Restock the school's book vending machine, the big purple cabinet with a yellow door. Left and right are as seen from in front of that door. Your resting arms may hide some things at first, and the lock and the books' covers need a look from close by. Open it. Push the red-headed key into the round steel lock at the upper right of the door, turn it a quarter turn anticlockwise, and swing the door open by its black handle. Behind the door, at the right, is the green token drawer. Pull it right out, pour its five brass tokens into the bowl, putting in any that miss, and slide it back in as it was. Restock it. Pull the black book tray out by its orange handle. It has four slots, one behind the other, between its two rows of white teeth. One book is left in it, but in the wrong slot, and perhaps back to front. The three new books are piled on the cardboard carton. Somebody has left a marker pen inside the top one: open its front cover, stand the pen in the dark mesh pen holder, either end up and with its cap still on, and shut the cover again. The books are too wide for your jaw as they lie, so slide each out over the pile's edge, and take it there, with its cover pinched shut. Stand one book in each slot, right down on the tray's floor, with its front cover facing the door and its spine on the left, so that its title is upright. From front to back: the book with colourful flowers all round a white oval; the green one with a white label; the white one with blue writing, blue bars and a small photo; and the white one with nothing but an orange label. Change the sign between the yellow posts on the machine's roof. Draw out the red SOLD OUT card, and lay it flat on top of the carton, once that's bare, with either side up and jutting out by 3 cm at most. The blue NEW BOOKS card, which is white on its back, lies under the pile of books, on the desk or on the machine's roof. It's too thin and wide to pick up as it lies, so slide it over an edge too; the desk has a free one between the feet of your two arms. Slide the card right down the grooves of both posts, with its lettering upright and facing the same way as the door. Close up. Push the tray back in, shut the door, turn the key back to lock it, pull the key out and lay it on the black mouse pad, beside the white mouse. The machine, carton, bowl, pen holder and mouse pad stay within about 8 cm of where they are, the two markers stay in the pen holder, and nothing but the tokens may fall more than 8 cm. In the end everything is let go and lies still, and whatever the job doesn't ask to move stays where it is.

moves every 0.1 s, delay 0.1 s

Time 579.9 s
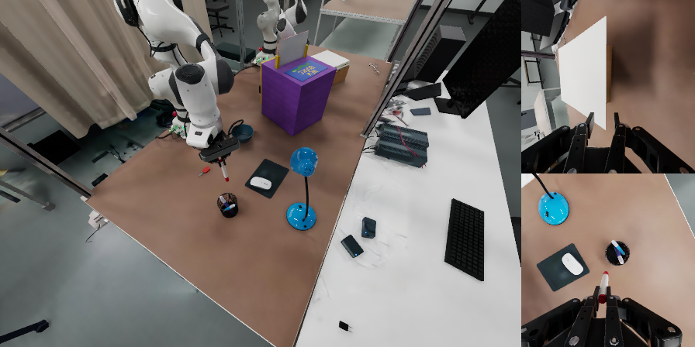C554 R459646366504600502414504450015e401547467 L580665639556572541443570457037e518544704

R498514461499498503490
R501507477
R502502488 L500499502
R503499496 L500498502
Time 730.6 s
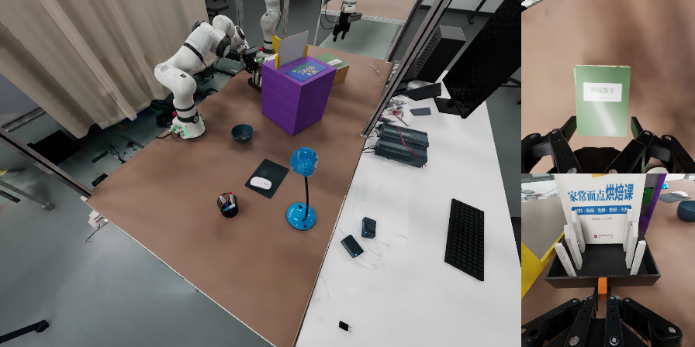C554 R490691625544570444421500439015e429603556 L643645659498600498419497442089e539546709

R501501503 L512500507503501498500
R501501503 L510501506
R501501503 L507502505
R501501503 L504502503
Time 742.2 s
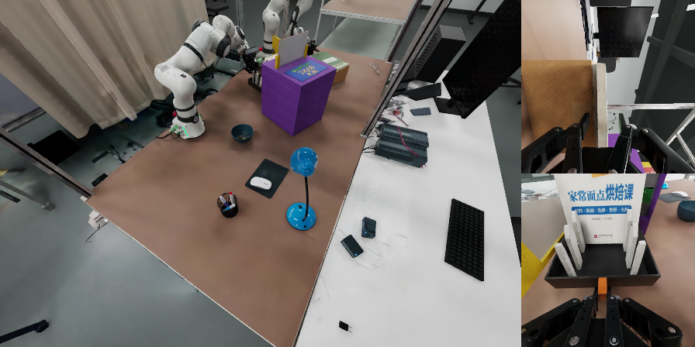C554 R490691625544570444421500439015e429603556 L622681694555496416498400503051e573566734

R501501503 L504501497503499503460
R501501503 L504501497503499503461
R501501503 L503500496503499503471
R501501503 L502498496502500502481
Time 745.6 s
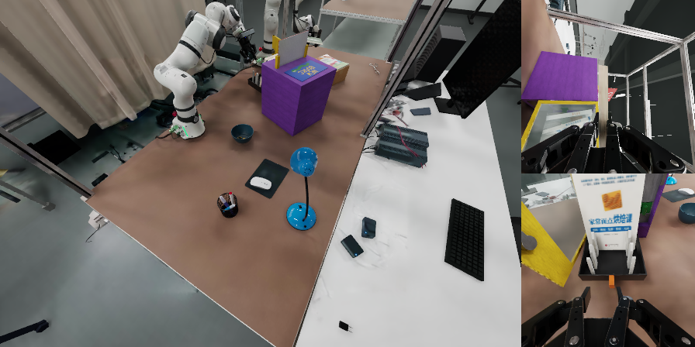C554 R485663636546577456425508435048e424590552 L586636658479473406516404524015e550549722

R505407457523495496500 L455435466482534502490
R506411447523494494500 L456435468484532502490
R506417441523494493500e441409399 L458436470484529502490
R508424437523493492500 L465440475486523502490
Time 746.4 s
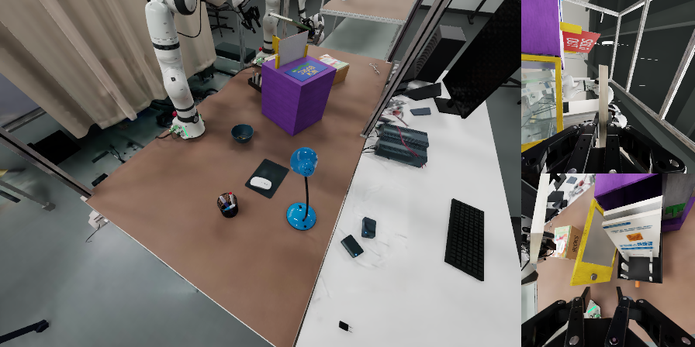C554 R493613623551585509436545438048e407548509 L561612636438458434532409528015e545547712

R533430433531491484500 L505475505493502503490
R536437442530491483500 L508479507493501503490
R537445452529491484500 L508480508493500503490
R532459468523492487500 L508480508493500503490
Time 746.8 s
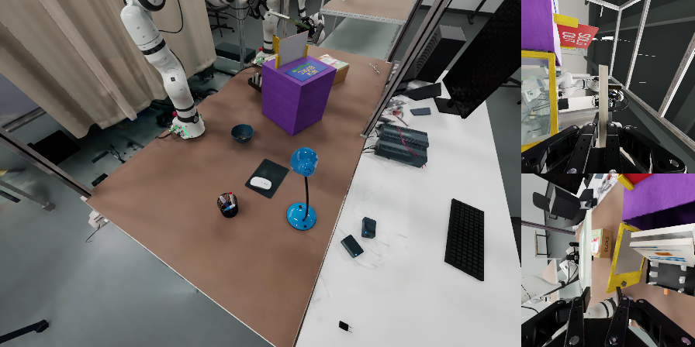C554 R507590607560569540451572451048e385544496 L558609634435457437532410528015e543547711

R529469482518493489500 L508480508493500503490
R520480494512495493500 L508483507494500503490
R513486503508496495500 L507488507496500502490
R505494508504497497500 L505494505497500502490
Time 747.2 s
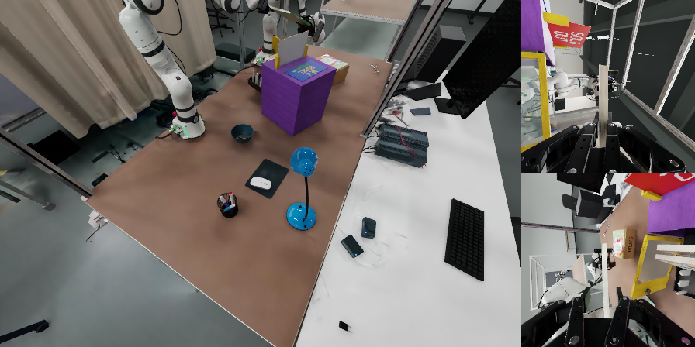C554 R519576596566548558464588467048e387543489 L559605635436454439534411532015e543547711

R500498510502497499500 L504498503
R498499510 L502501501
R497500510 L501502500
R498499509 L501502499
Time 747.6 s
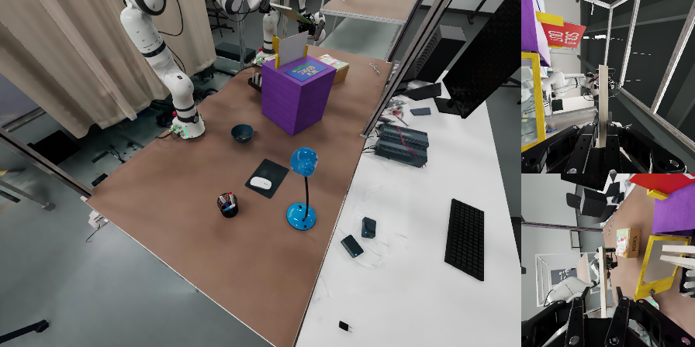C554 R520575596566546560466589469048e388543488 L560603636436452440535412533015e543547711

R498499509 L501502499
R499499508
R500499506
R501500503
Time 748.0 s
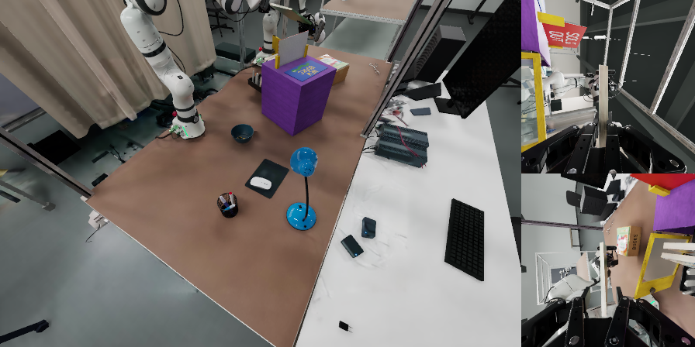C554 R520575597565546561467589469048e389543488 L561604636437452440535413533015e544547711

hold
hold
hold
hold
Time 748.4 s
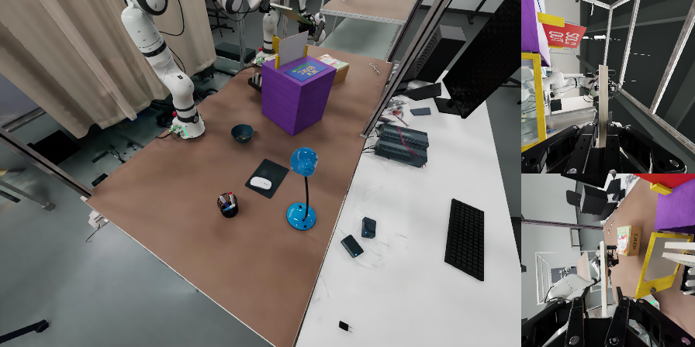C554 R520575598565546561467589469048e390543489 L561604636437451440536413533015e545547711

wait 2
R504504504
R510507509
R515510513
R520511516
R523511518
R523511518500499499500
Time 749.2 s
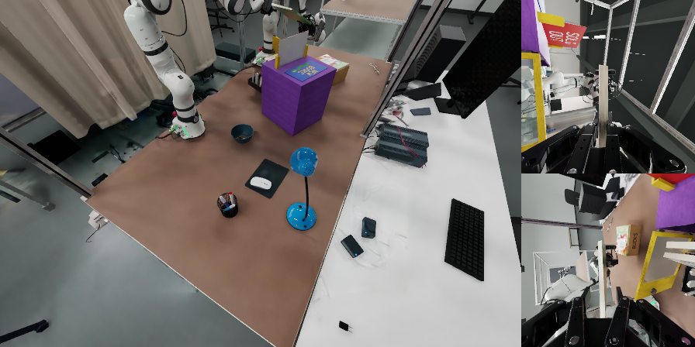C554 R523578601564547561466589468048e393543492 L561604636436451440536413533015e544547711

R523510518
R523509518
R519507515
R516505513
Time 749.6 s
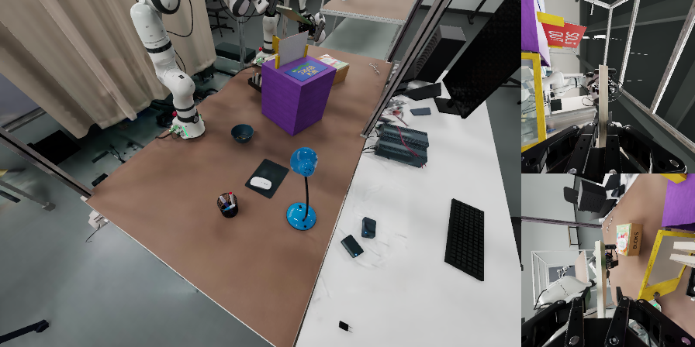C554 R529582606563547562466588468048e399544497 L561604636436451440535413533015e544547711

R511502509
R507500505
R504498502
R503498500
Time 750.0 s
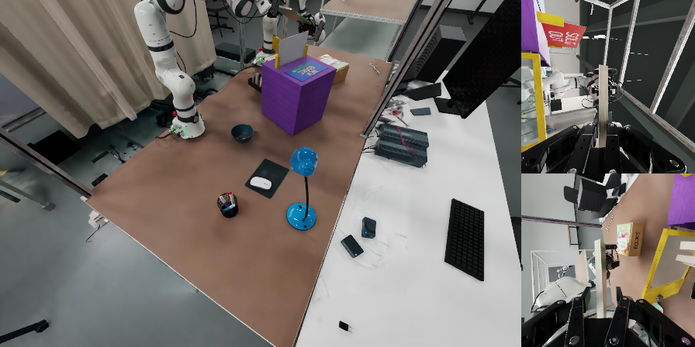C554 R531583608563547562466588467048e402545500 L561604636436451440535413533015e544547711

R502498500501500500460
R502498500501500500460
R501499500501500500460
R501500500500500500465
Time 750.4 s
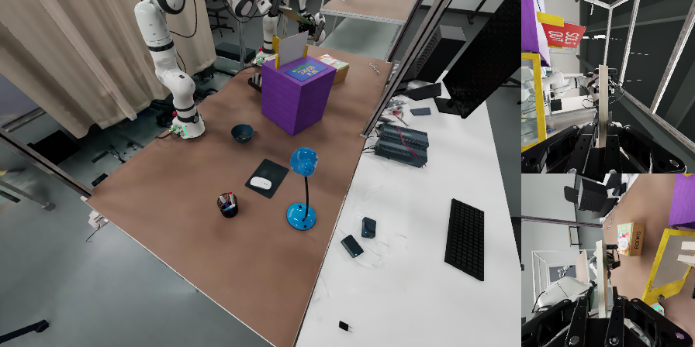C554 R532583608563546562467589468030e402545500 L561604636436451440535413533015e544547711

R501500500500501500475
R500500500500501500484
R500500500500501500489
R500500500500501500489
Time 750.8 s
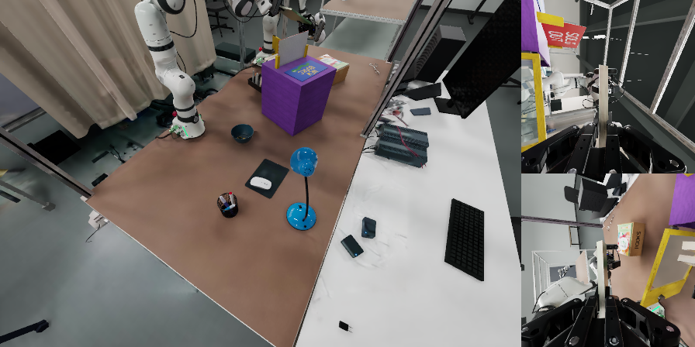C554 R532583608563546562467589468011e402545500 L561604636436451440535413533015e544547711

R500500500500500500489 L499500500501500500536
L499500500501500500536
L499500500501500500535
R500498499 L499502500501500499525
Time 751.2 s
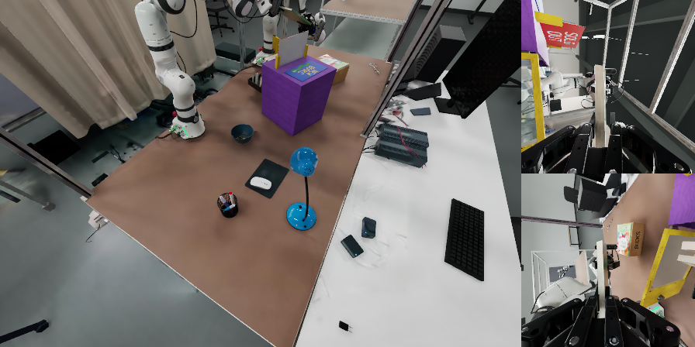C554 R532584609563547562466588468011e402545500 L561603636436451440535413534030e544547711

R499494499 L507509507502500500516
R499492498 L514515514502500500507
R499492498 L524522523
R499492498 L533529531
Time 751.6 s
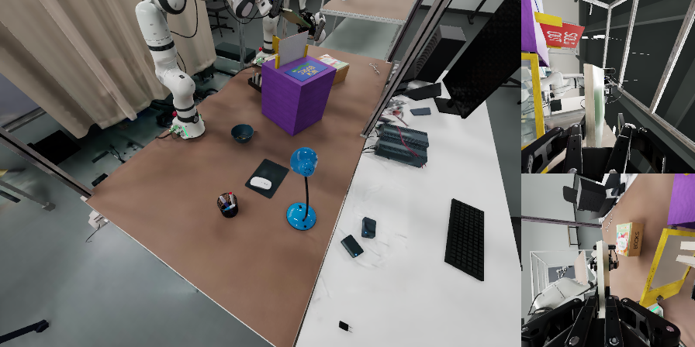C554 R532585609563547562466588468011e403545501 L561603637436451440535413534051e545547712

R498494498 L537531532502501499538
R499495499 L536532531502501497538
R494495497495494500490 L536532526506502491535
R489494495489488500490 L536531522511503485526
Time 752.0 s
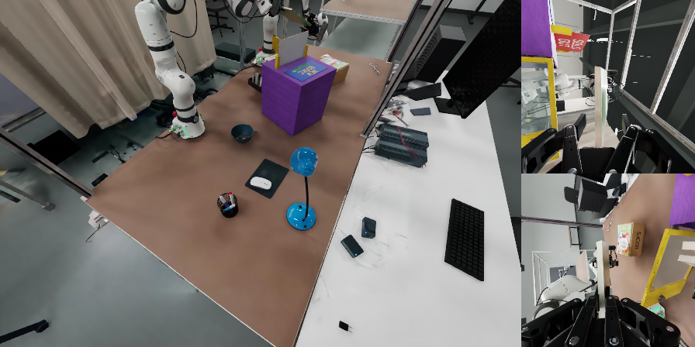C554 R532583608563546562467589468011e402545500 L570609645437455437533411531068e551550713

R480491491482479501490 L542533519518504477516
R474487487478473501490 L549536516524504471507
R467485483476469501490 L554537513528503468500
R463485481476468501490 L557536512530503466500
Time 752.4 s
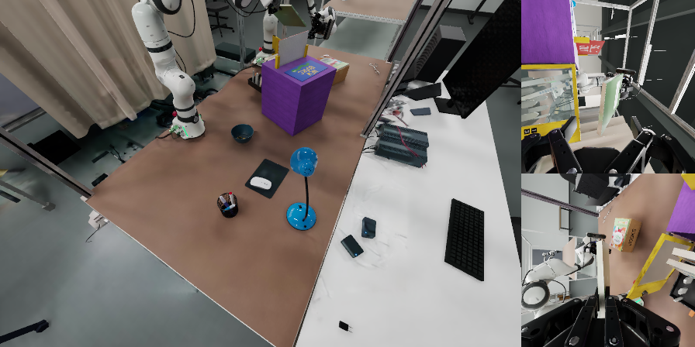C554 R527581606551557564475581447011e400544496 L581616649428477434515403518089e553550714

R458489480475467501490 L556534511531502466500
R456494479474466501490 L555534511532502466500
R458503478474466501490 L554534511532502466500
R461510478474467501490 L553533511532502466500
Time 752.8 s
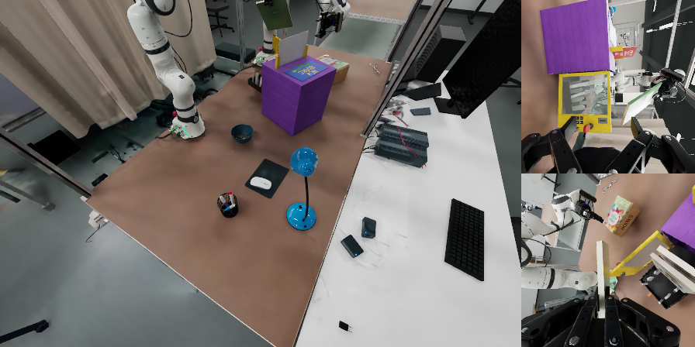C554 R512576601527573563497566425011e397544492 L596623651427520435481402491089e549549714

R473522483474468500490 L553533511532502466500
R484532488473468500490 L554532511531502466500
R502544496472469499490 L554531512531501466500
R516553504471469498490 L555531513531501466500
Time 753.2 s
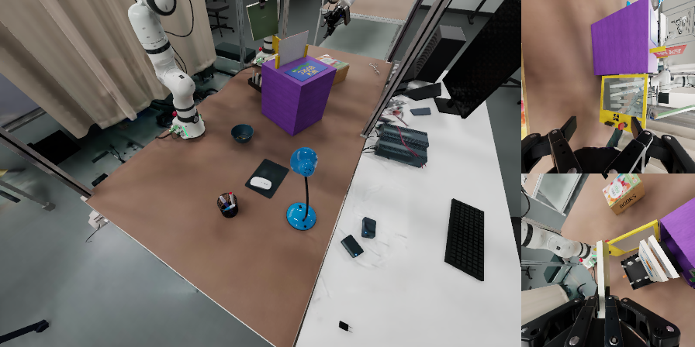C554 R500579596507586550525547415011e399544494 L610630653440560448450421466089e543547713

R527556509472471498490 L556530514530501466500
R531556511473473497490 L557530515530501466500
R529547509476479497490 L560530516529501466500
R525538505480483497490 L560531517528501467500
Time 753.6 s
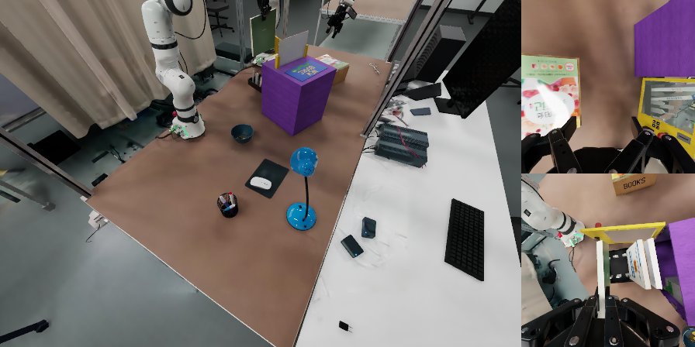C554 R503594598497596529551526418011e410548505 L625637655465589471428455448089e539546711

R518533497487489497490 L555530516524501472500
R513532491492493498490 L550529515520501477500
R508533485497496498490 L540524513515501483500
R506536482500498498490 L534522511511500488500
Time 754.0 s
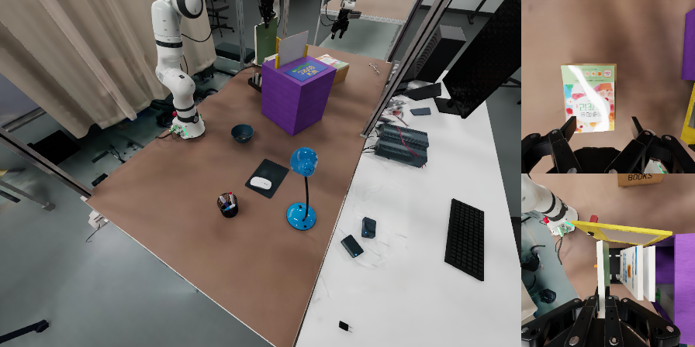C554 R507603600496598519562517423011e417552513 L639643658491599492419489442089e538545710

R504536481501499498490 L525518508507500492500
R499533480501500499490 L518515506505500495500
R495523484 L514513505503501497500
R493515487 L512512504503501497500
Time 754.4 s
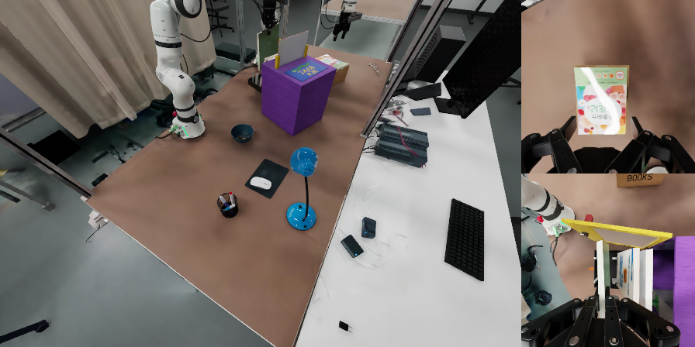C554 R510611597498598520564517425011e416551511 L644645660498600497419497442089e539546709

R493509490 L511511504503501497500
R494507492 L511512504503501498500
R495507493 L509511503
R496508494 L506508502
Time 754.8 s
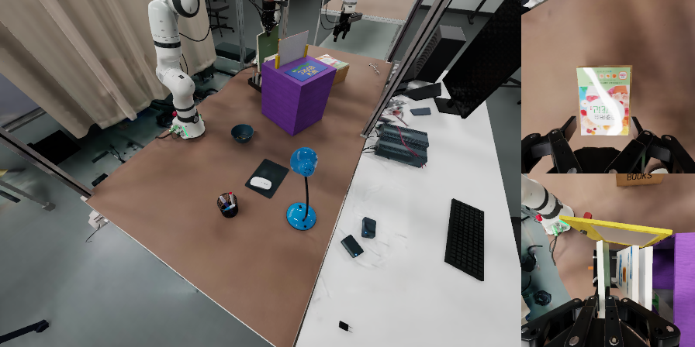C554 R509612596499598521564517425011e414550509 L645645660499600499419499442089e539546709

R497508495 L504504501
R498505496 L503499500
R499502497 L502497500
L501496500
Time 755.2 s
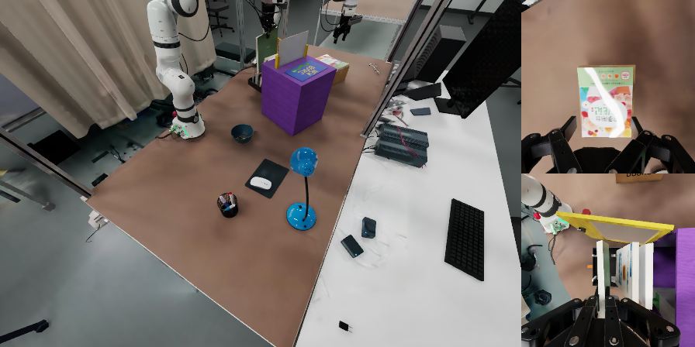C554 R508614595498598520563517424011e414550509 L646649661500600500418500442089e541547708

L500497500
L500498501
hold
hold
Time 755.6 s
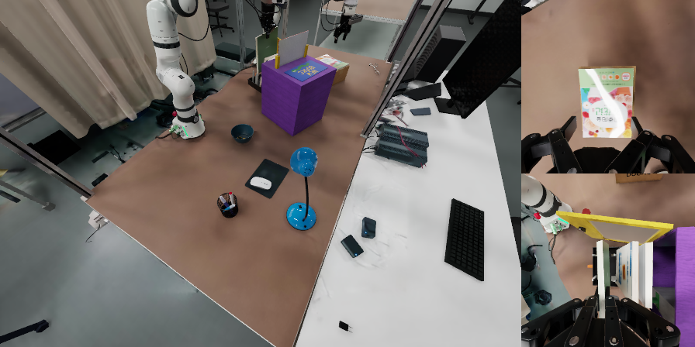C554 R508614594498598521563517424011e413550508 L647648661500600500418500442089e541547708

L498500501
L498500501
L498500501
L498500501
L498500501
L498500501
L498500500
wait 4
R501508501 L505509493
R500515502 L511518485
R500522503 L522537471
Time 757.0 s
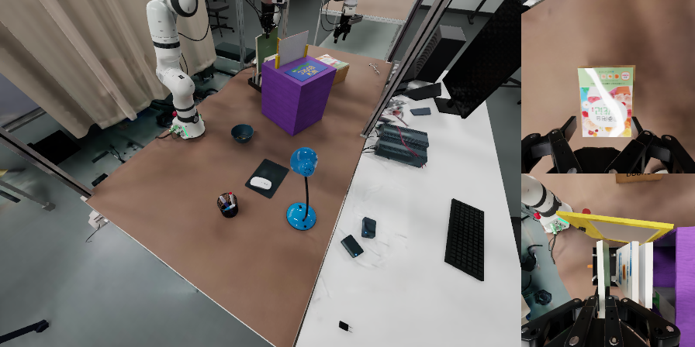C554 R508614594498598521563517424011e413550508 L646648660500600500418500442089e542547708

R499527503 L533553459
R498528503 L543567449
R497528502 L548574444
R497527502 L546572448500499498500
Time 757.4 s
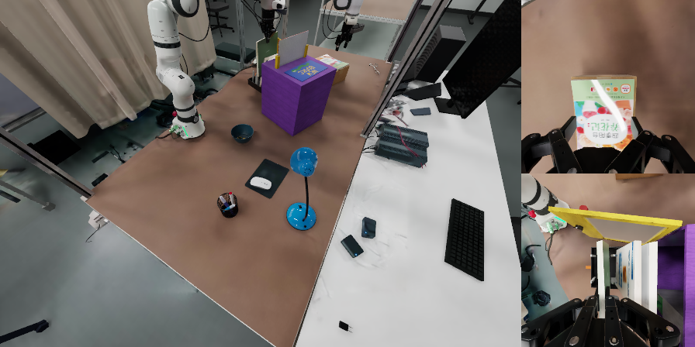C554 R508620595498598520563517424011e414550509 L650658653498600500418499442089e550550704

R497526502 L542567454
R496524501500500501490 L533554468500499497500
R495523500 L526543479499500497500
R492519497 L519531487499500497500
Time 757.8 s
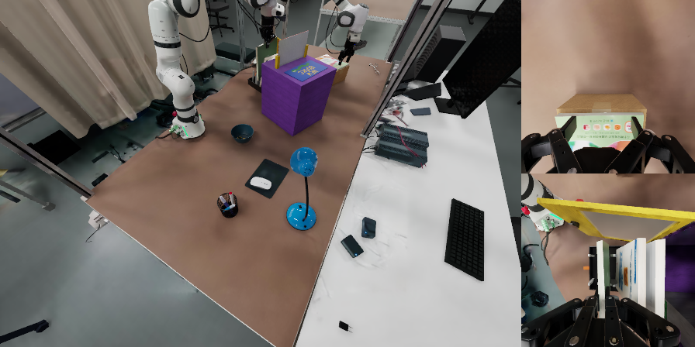C554 R508628596498598520563517424011e414550510 L659678640497600501419498442089e566562695

R489516495 L514523492499500496500
R489513495 L511513495500500496500
R488511495500500501490 L509507496500500496500
R492509497499500502490 L509503496500500496500
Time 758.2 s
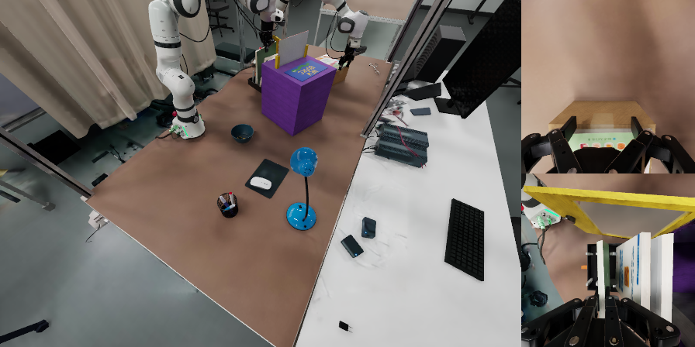C554 R507634596497598519563516424011e415551510 L662687638497600500419498441089e571567693

R495508500498500503490 L508502496500500496500
R499507502498500504490 L508503496500500496500
R502508503497500504490 L507503496500500497500
R504508503497500505490 L505504497
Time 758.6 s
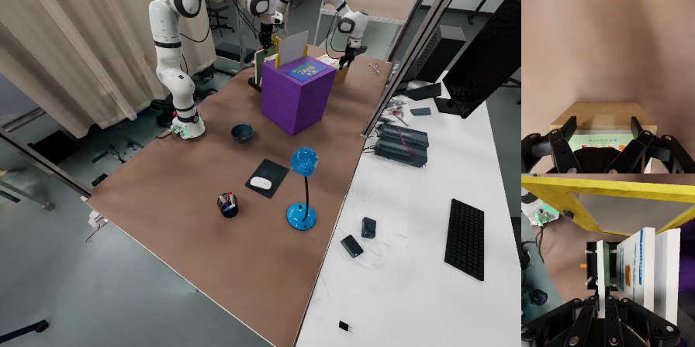C554 R506637596496598518563516424011e415551511 L663687638498600500419499441089e571567693

R506506504497500505490 L504503499
R507505504498500504490 L503502500
R507504504498500504490 L502501501
R507504504498500504490
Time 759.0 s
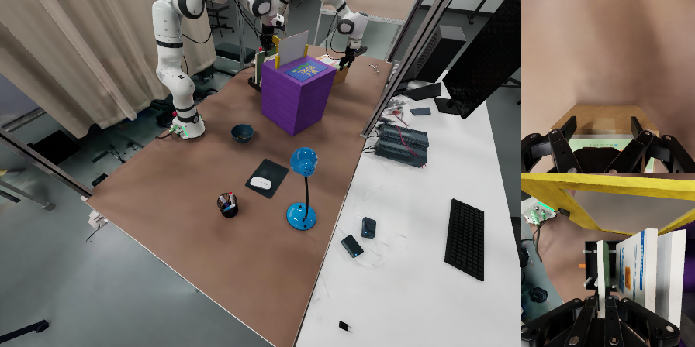C554 R507640597493599516563516424011e418553513 L664688637500600500419500441089e571568692

R507504504498500504490
R507504504498500505490
R507505503498500505490
R507504503498501504490
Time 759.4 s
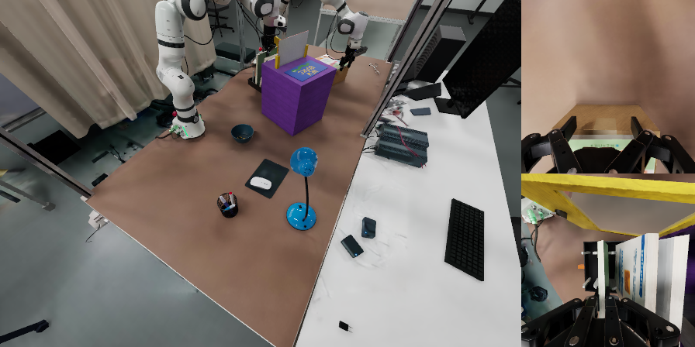C554 R509641597492599514562516424011e420555515 L664688637500600500419500441089e571568692

R507504503498501504490
R505503502498501504490
R503501501499501503490
R502500501499501503490
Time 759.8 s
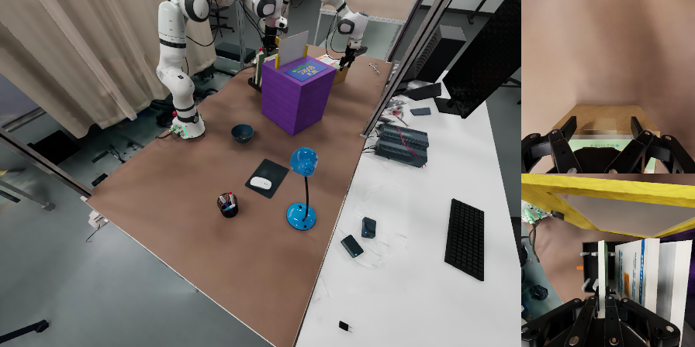C554 R510643598490599513562516423011e423556517 L664688637500600500419500441089e571568692

hold
hold
hold
hold
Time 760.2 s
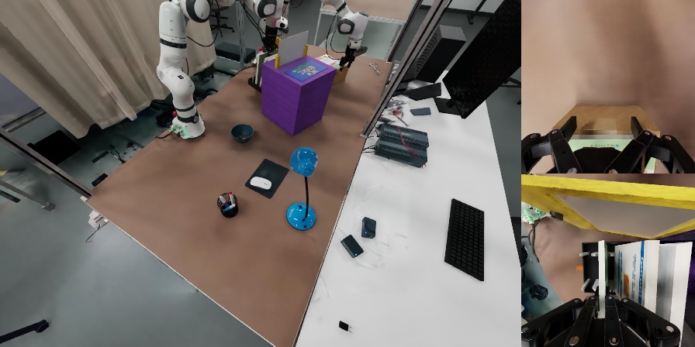C554 R511643598489599513562517423011e423557517 L664688637500600500419500441089e571568692

hold
hold
R498499500
R498499500
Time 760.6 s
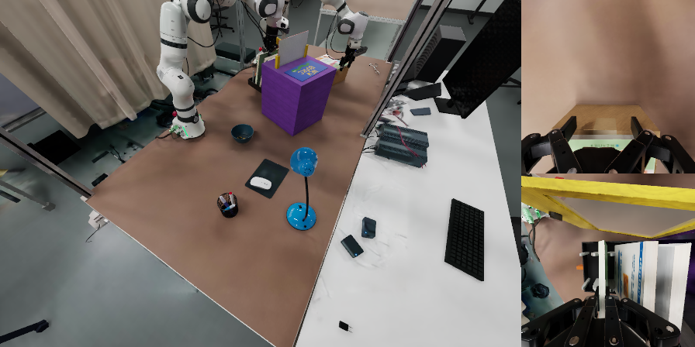C554 R511643598488598512562517423011e424558518 L664688637500600500419500441089e571568692

R498500500
hold
L496500504
L493500509
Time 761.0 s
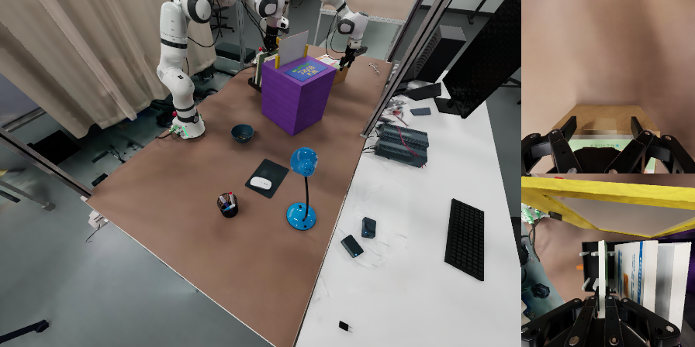C554 R511643598488598512561517423011e424558518 L664688637500600500419500441089e571568692

R498500500500500500515 L490500514
R498500500500500500515 L487499518
R498500500500500500515 L486497520
R498501500500499500507 L485494521
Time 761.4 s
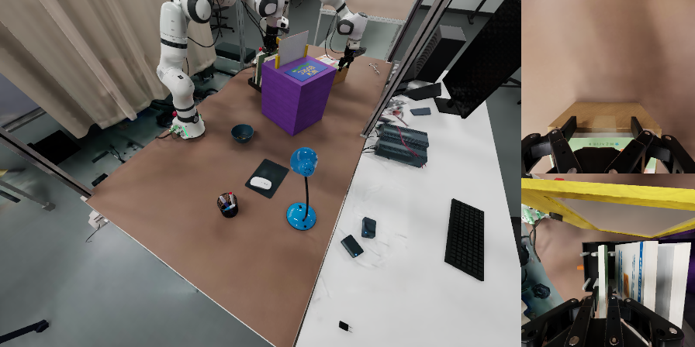C554 R511642598488598513561518423023e424558518 L662689639499600501419500441089e571567692

R499493497 L483493523
R500483496 L482494524
R502472494 L482495524
R504463494 L482495523
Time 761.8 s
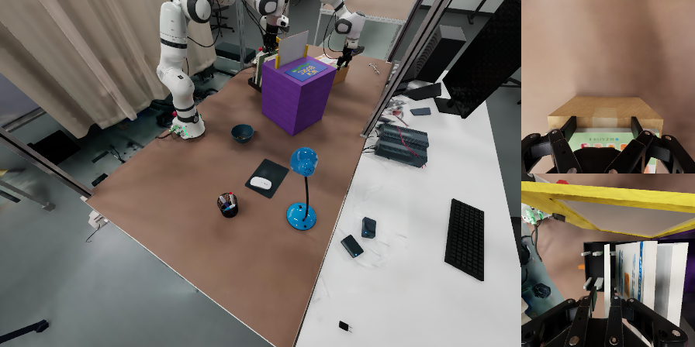C554 R511640598487598513561518423026e424558518 L660689643499600501420500440089e569565694

R506461493 L485495519
R507462494 L488496514
R506470495 L491496511
R506479496 L493496509
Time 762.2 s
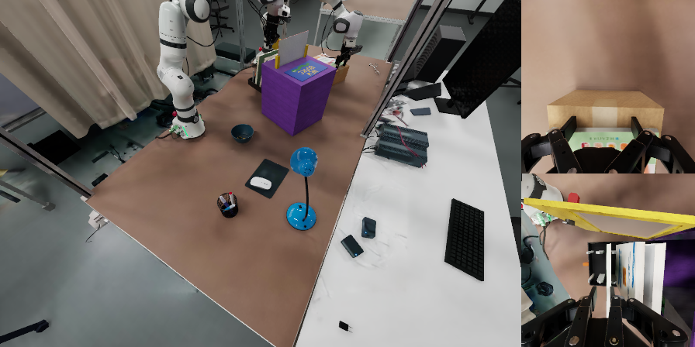C554 R511627597487598514562519423026e424557516 L658688646499600501420500440089e567563695

R505490497 L494496508
R505498498 L494497508
R504503498 L494497507
R504505498 L495497505
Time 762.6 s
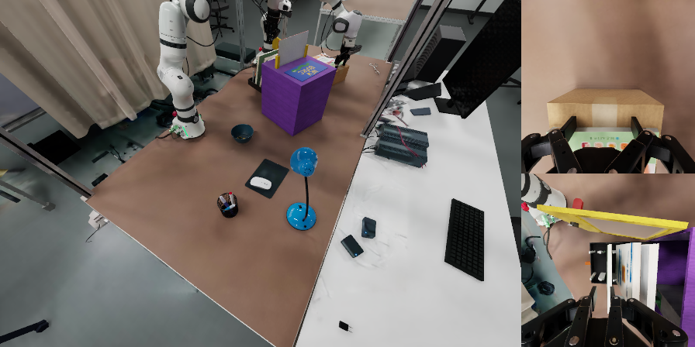C554 R512622596487598514562519424026e424557516 L657688647500600501419500441089e566562696

R505505498 L497498502
R505505498
R505505499 L500500498
R504505499 L501501497
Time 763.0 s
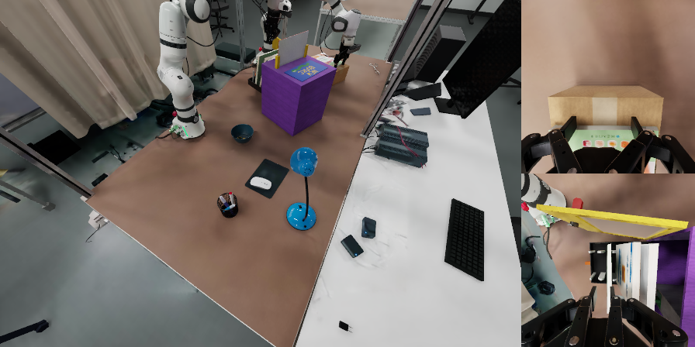C554 R512622596487598514561519423026e424557516 L656687649500600501419500442089e565560697

R504503499 L501501497
R503501500 L502501498
L502501498
L502501498
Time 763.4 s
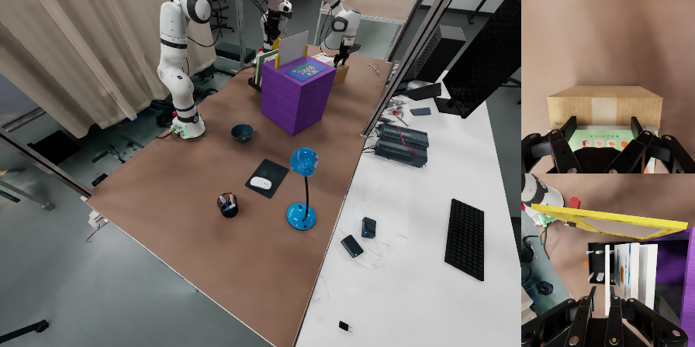C554 R513623596487598513562518423026e425557516 L655687649500600500419500441089e565560697

L502501498
L502501498
L502501498
L502501498
R493501505496505501519 L503489496
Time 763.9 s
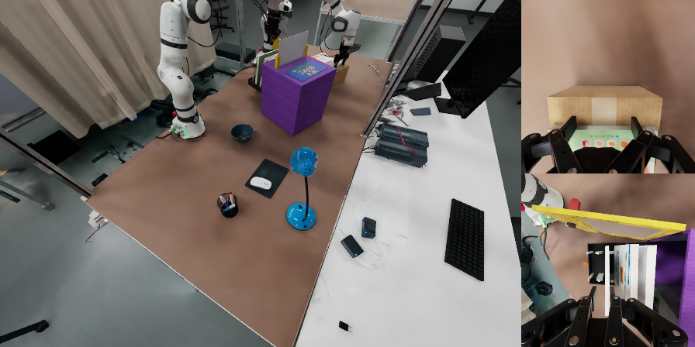C554 R513623596488598512562517423026e425558517 L655687649500600500419500441089e564560697

R487501511493510502519 L505478494
R476505524488519501517 L504470494498498500463
R469508535484525499507 L501464495496496502463
R462516546483531495500 L491464505491491504466
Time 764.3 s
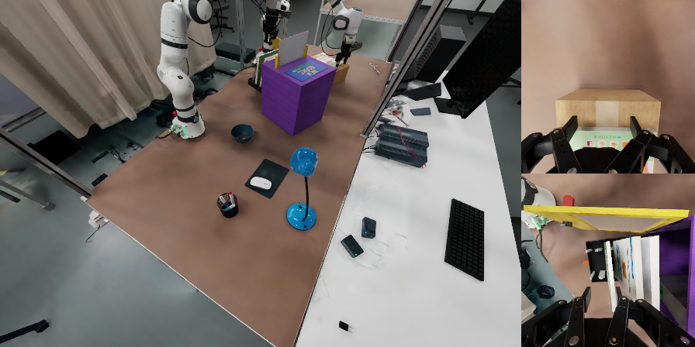C554 R509624598487599506551512415046e425559519 L658683647501600498420500440081e564560698

R460523551483534491500 L484466515486486505477
R460532552484535486500 L473470533480481507487
R462538551485535482500 L461474548476477508500
R467545550486535478500 L452477560474474507500
